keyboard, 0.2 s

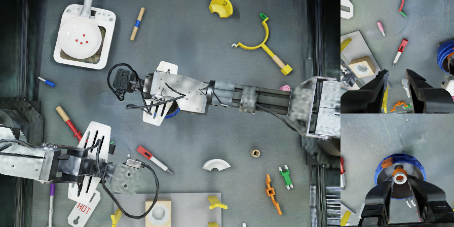R -13 780 88, -1 100 0, 31 0 95, 26. L -132 647 -59, 25 96 -8, 28 1 96, 24. Camera 849, 0 100 7, 100 0 0

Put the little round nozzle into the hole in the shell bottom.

R> f1 x11
